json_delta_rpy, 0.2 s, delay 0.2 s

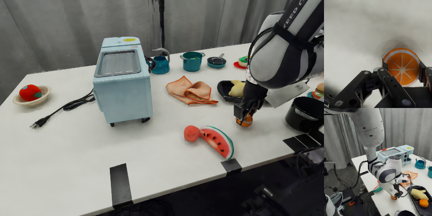R 427 -58 22, 0 0 -100, -8 100 0, 44. Camera 150 376 442, 72 -29 -63, -40 -91 -4

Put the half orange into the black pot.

{"arm": {"position": {"x": -4.0, "y": -7.7, "z": 26.0}, "grip": 0.05}}
